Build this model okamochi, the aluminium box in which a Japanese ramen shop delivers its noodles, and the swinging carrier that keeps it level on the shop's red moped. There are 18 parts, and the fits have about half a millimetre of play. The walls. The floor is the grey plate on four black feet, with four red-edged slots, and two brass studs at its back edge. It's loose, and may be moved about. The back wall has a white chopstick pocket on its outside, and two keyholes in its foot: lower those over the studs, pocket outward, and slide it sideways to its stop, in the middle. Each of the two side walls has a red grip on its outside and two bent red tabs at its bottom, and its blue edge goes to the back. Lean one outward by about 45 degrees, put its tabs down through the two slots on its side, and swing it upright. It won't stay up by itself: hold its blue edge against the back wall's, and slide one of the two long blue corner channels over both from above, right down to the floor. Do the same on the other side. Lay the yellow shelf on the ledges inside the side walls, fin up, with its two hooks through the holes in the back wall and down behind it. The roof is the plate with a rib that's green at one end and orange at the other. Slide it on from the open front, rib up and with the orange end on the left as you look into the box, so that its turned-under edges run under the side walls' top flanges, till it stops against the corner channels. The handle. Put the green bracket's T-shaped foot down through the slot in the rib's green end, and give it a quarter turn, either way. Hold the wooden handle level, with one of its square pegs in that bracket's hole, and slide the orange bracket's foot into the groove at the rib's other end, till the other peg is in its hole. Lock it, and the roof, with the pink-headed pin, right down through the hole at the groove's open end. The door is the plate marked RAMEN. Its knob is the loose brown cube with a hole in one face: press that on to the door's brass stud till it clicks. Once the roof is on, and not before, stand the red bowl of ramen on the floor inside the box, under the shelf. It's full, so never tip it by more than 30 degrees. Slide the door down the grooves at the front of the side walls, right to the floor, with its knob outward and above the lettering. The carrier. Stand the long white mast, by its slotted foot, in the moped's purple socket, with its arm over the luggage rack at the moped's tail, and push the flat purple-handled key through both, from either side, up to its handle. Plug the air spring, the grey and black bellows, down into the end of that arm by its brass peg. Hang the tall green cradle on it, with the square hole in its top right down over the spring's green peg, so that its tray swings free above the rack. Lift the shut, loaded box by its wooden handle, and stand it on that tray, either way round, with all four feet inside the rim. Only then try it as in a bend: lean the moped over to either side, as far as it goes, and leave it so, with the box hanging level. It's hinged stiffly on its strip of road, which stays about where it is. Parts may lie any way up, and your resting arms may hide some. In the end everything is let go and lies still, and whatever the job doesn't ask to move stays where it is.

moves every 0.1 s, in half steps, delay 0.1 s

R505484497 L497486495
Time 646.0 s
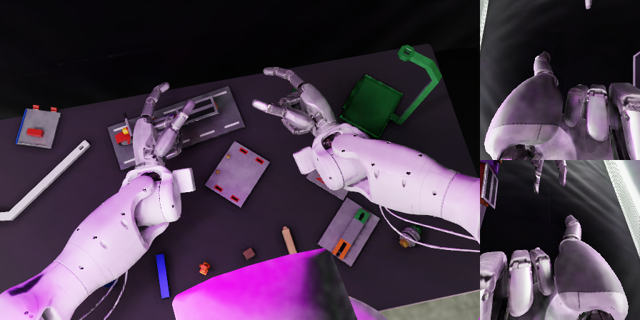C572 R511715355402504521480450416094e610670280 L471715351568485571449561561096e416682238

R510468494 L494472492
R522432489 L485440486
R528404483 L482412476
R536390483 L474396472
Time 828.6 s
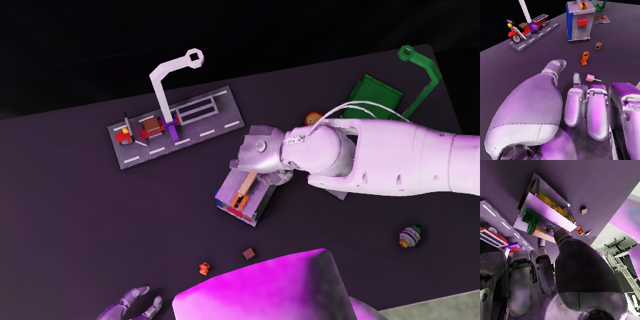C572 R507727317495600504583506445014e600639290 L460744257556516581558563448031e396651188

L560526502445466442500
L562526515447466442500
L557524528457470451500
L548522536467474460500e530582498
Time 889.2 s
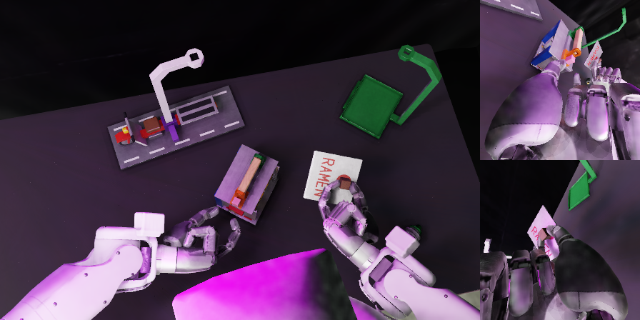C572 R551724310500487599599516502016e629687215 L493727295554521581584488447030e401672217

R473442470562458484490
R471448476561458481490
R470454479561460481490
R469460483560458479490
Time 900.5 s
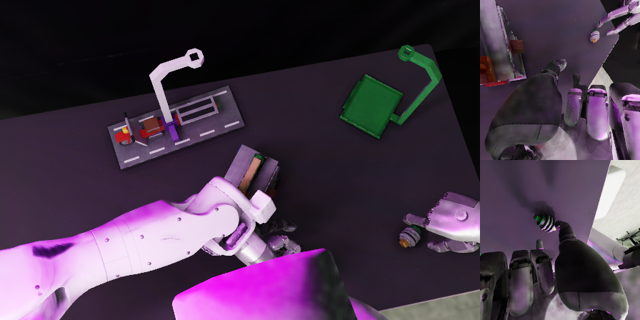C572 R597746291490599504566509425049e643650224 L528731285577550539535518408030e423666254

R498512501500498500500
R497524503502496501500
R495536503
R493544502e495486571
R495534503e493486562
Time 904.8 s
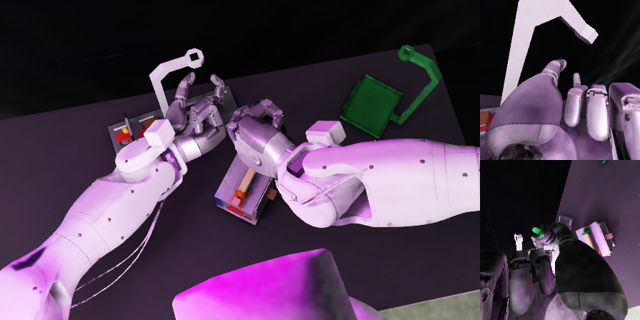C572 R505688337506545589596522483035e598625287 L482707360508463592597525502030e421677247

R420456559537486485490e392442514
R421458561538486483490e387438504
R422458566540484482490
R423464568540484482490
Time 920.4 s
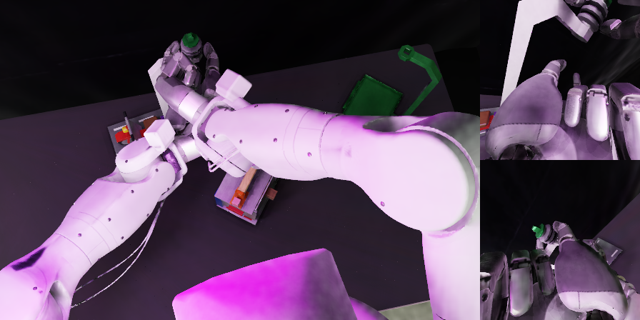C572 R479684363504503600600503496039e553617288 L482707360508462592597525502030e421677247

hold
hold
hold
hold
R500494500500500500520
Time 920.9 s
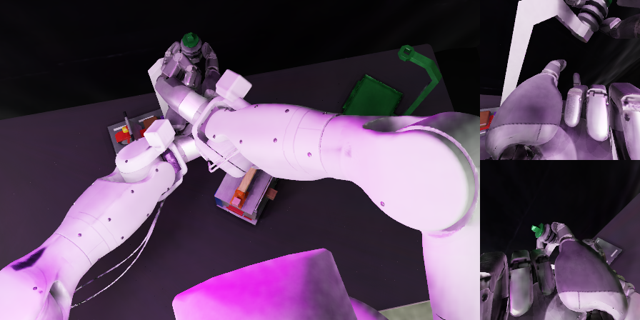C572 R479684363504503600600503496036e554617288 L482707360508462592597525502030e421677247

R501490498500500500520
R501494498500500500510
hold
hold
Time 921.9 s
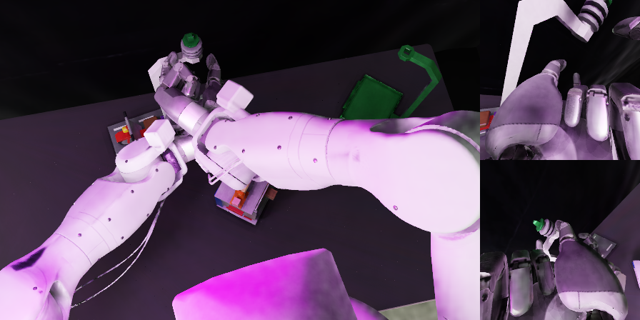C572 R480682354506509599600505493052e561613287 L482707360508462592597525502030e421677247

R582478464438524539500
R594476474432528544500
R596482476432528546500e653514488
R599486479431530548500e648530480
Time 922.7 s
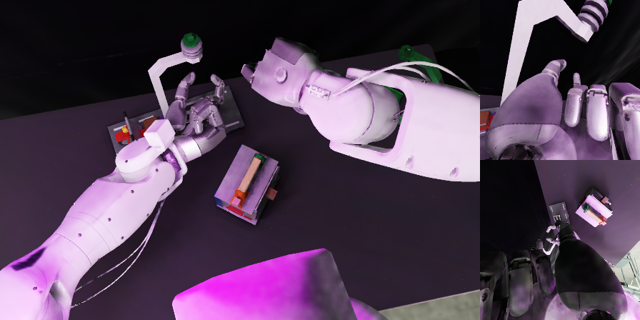C572 R521677343500592540565530431050e612619277 L482707360508462592597525502030e421677247

R610500499445546556500
R613506504452550555494
R618510509456554554495
R622518517465558553493
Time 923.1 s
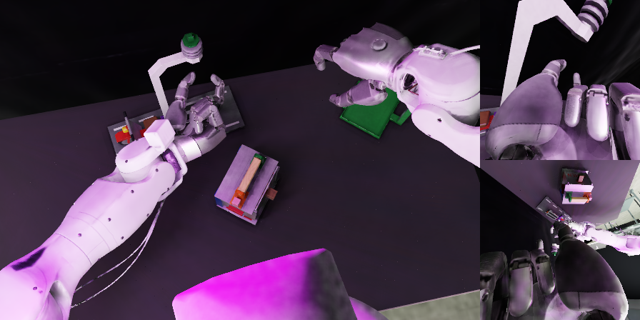C572 R545677344468594509523517404042e630632263 L482707360508462592597525502030e421677247

R624522523472562548495
R623528529480562544500
R619532536488560538500
R613536541494554529500
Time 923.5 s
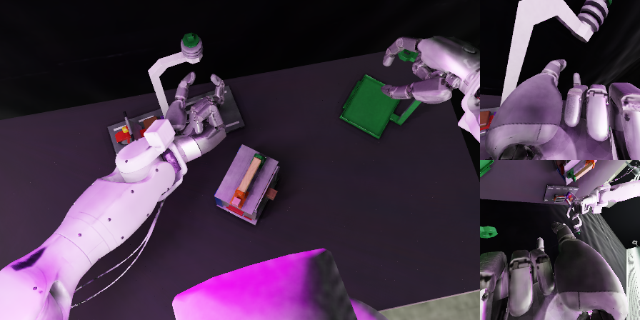C572 R570683350444581516475502403036e639641249 L482707360508462592597525502030e421677247

R608538544499552525500
R588536541504540516500
R571532538506530510500
R543522526505518505500
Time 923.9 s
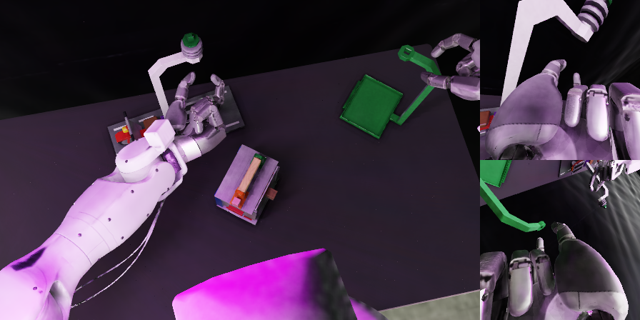C572 R590690359441572536446498416036e641644245 L482707360508462592597525502030e421677247

R522514516501510502500
R510506509
hold
hold
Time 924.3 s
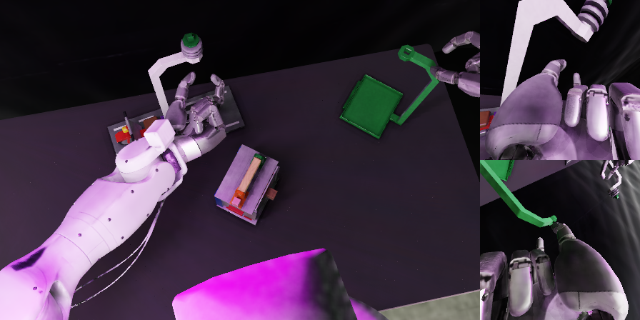C572 R593692361442571539443498418036e640644247 L482707360508462592597525502030e421677247

hold
R493508504
R485516508500498500500
R476526512
R472532517
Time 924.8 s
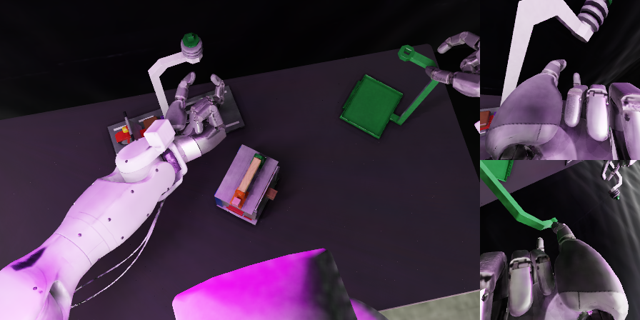C572 R590695363442571539443498418036e639643250 L482707360508462592597525502030e421677247

R477526515
R485516508
R492506506501500498486
R495500505501500498486
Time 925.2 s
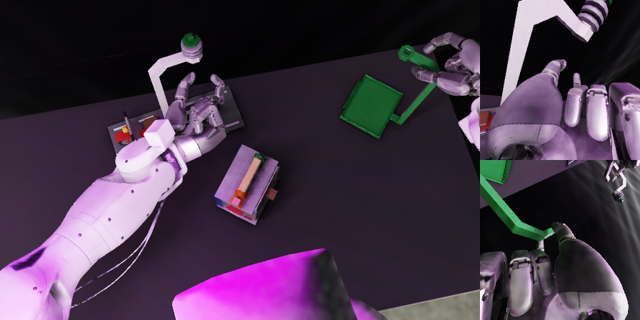C572 R587698365442571539443499418028e637641255 L482707360508462592597525502030e421677247

R497500503500500500484
R498500501500500500490
R498500501500500500486
R499500502500500500488
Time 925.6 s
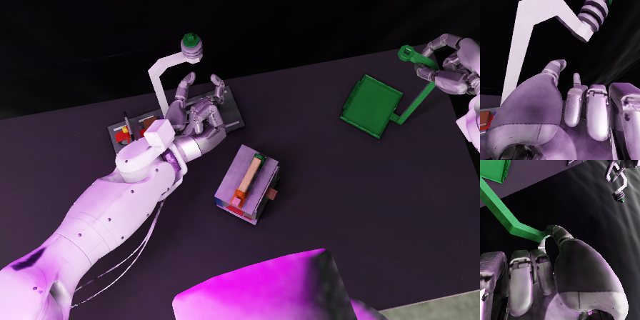C572 R586698366442571539443499418014e637641255 L482707360508462592597525502030e421677247

R500500500500500500488
R500500500500500500488
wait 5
R500484500
R500470500
R477462502502494501490
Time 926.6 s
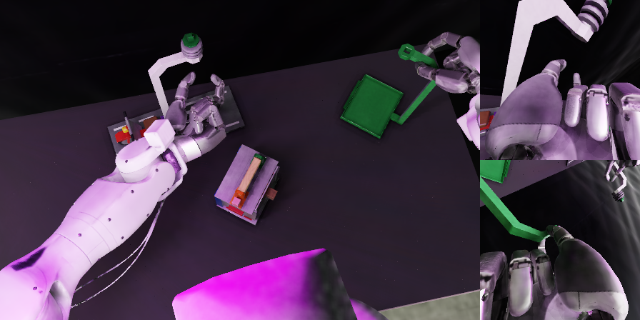C572 R586695366442572539443498418014e636641256 L482707360508462592597525502030e421677247

R454462502500488500490
R435468501500482500490
R427474501499480502490
R423476502499478502490
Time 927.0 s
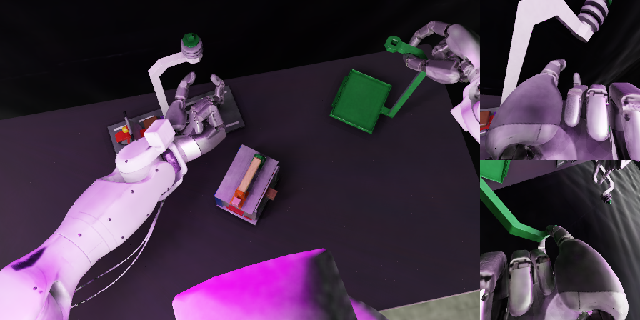C572 R574689366437571531453498412014e635639259 L482707360508462592597525502030e421677247

R422476504499478502490
R423478502498480501490
R423480502498480499490
R423478502500478500490
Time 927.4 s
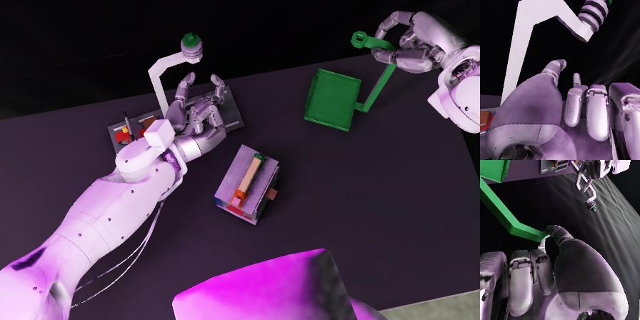C572 R557684367433571521468497405014e629635266 L482707360508462592597525502030e421677247

R423478502499478502490
R423478502499480502490
R423478502500480500490
R423478502498480499490
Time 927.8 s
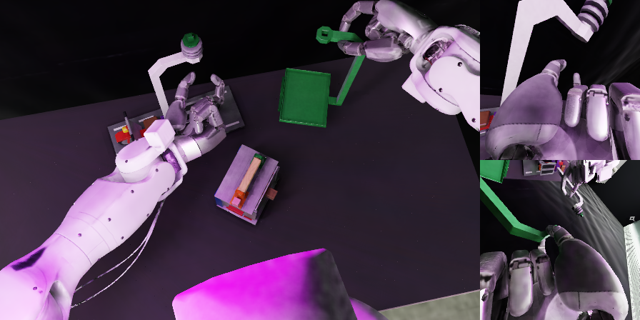C572 R541680367430571510483496402014e622632274 L482707360508462592597525502030e421677247

R421478501498478501490
R421478501499478502490
R423478500499480502490
R423478500499480502490
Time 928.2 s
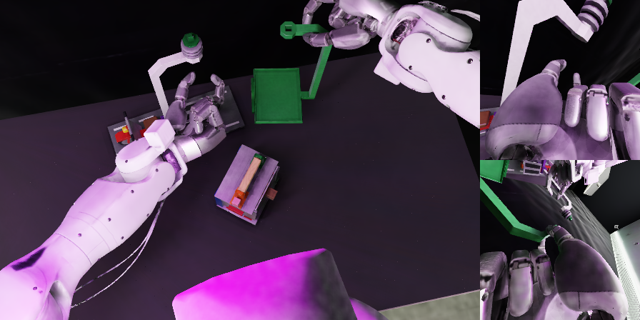C572 R523674368429570497500495400014e610630283 L482707360508462592597525502030e421677247

R423480502498478501490
R421480501498478501490
R421478501500480500490
R421478499500480500490
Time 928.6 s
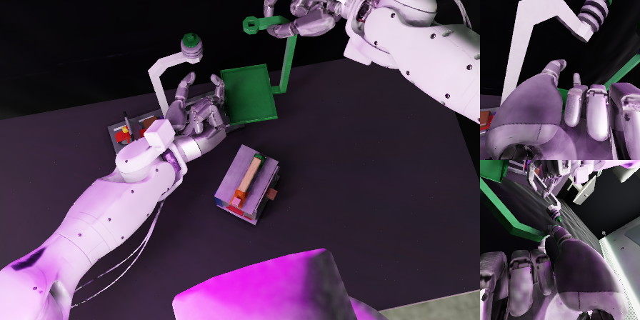C572 R508670368430570487513495401014e599630289 L482707360508462592597525502030e421677247

R421478499498478501490
R421478499498478501490
R419478499499480502490
R434492499499484502490
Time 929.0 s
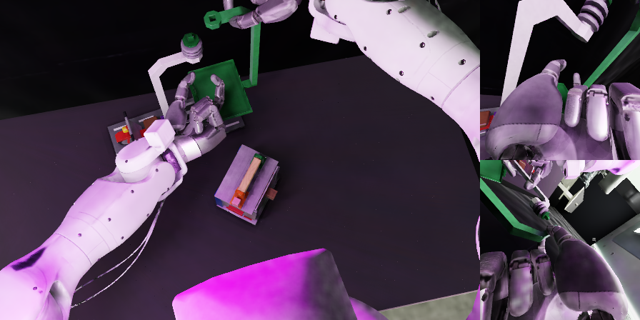C572 R492665369432569476528494404014e585631294 L482707360508462592597525502030e421677247

R449506498500486500490
R475518499500492500490
R491522495
R500514500
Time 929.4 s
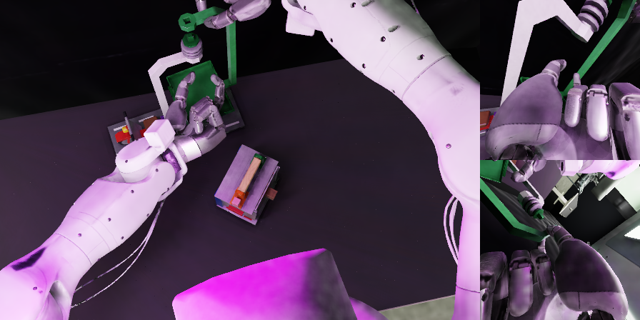C572 R486669368434569471534494406014e575633295 L482707360508462592597525502030e421677247

hold
hold
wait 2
R501510498
R501520498498500501490
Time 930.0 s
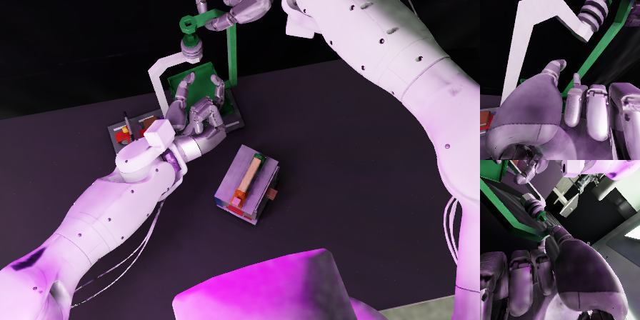C572 R486670368434569471534494406014e575635296 L482707360508462592597525502030e421677247

R500524500
R500522500
R500512500
hold
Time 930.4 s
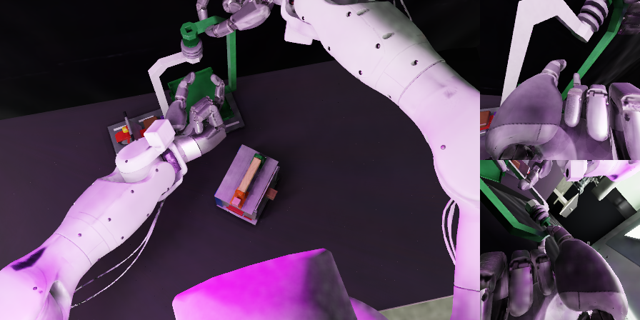C572 R486674368433568470534493406014e575636296 L482707360508462592597525502030e421677247

hold
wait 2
R500500500499500502490
R500498500
R500504500
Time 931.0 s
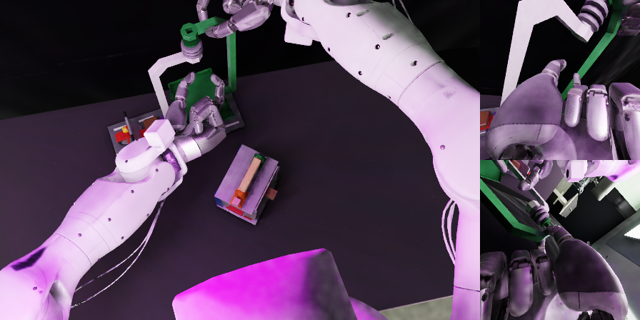C572 R486674368433568470534493406014e575637296 L482707360508462592597525502030e421677247

R500512500
R501518498
R499518498
R500516500
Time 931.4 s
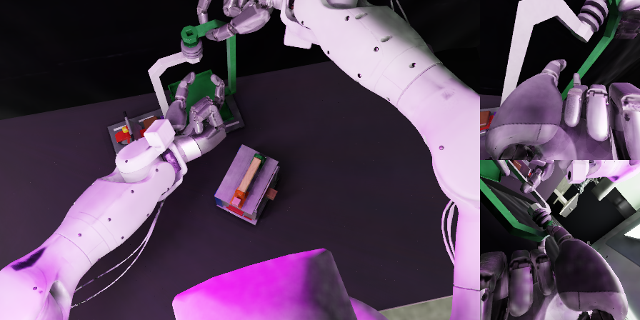C572 R486677368433568470534493406014e575638296 L482707360508462592597525502030e421677247

R500514500
R500508500
hold
hold
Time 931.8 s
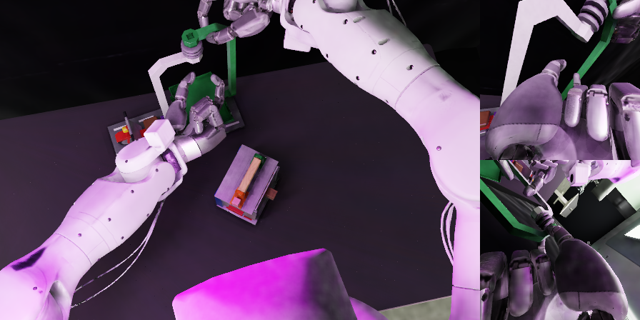C572 R486678368433568470534493406014e575639296 L482707360508462592597525502030e421677247

hold
R500502500500500500514
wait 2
R500500500500500500492
R500500500500500500490
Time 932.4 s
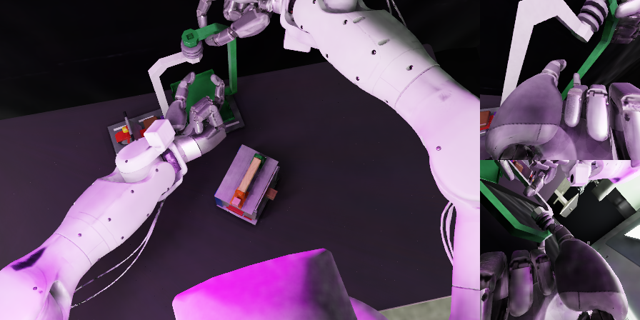C572 R486679368433568470534493406021e575639296 L482707360508462592597525502030e421677247

R500500500500500500495
hold
hold
hold
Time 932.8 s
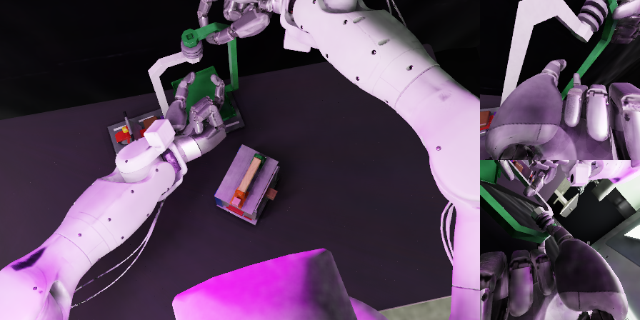C572 R486679368433568470534493406015e575639296 L482707360508462592597525502030e421677247

R504500501500500500520
R508502500500500500520
R506502500499500502511
hold
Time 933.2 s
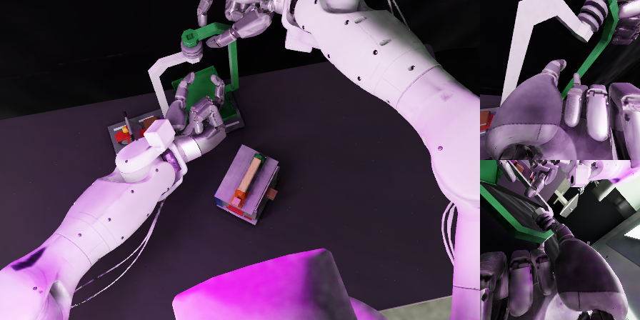C572 R486679368433568470534493406032e576639296 L482707360508462592597525502030e421677247

hold
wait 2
R507492504 L503490488496504499500
R511488505 L506480477492506498500
R520478510 L515468446481512495500
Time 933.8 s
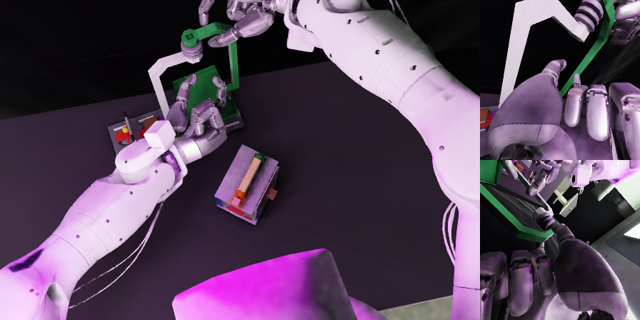C572 R488678368432567470534493406033e577638296 L483705357510465593597524498030e418675244

R528472512 L525462418473518493500
R524478511 L528478398467522493500
R515486506 L533496385461526491500
R507494504 L531526386463526492500
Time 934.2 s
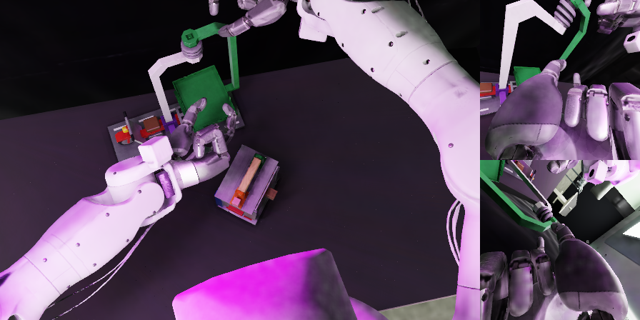C572 R492673370432567470534493406033e578637296 L490701336525488596596514477030e408670236

L529548392465524491500
L529568400467522491500
L529578408471520494500
L524574428477516494500e501524482
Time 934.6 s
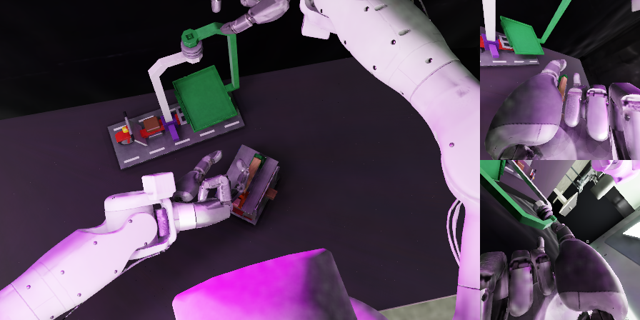C572 R493673371432567470534493406033e578637296 L497714314541509591591501459030e404669228

L517566446481512495500e506526487
L509546467488508497500
L508528479494506498500
L505514491
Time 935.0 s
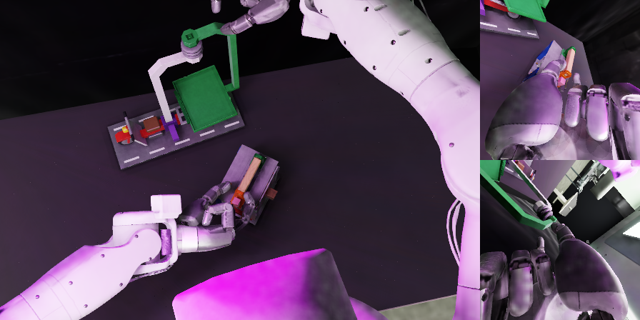C572 R493673371432567470534493406033e578637296 L499724306547516587588494453030e405673227

L501504496
hold
hold
L506502510
L511504520
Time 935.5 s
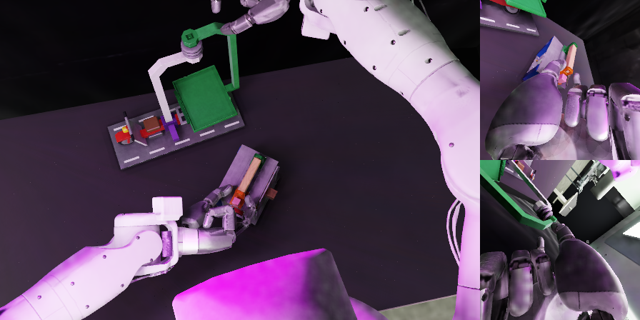C572 R493673371432567470534493406033e578637296 L500725306547517587588494453030e406674228

L518506532
L522508539
L519504530
L513502520
